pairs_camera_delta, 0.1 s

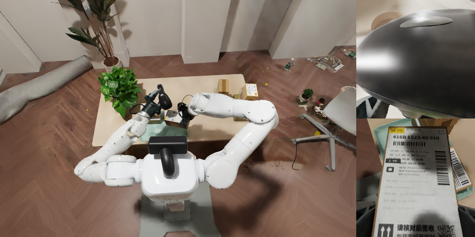R 30 6 1197, -38 34 86, 30 -83 46, 72. L -99 -147 1124, 54 -77 33, 42 59 69, 49. Camera 1256, -2 -49 -87

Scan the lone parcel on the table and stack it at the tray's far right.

R: position x=-2 y=-2 z=-1 rotation rx=-0.1 ry=+0.2 rz=+0.2 grip=-39 | L: position x=+3 y=+0 z=-1 rotation rx=+0.1 ry=-0.1 rz=+0.1 grip=-45
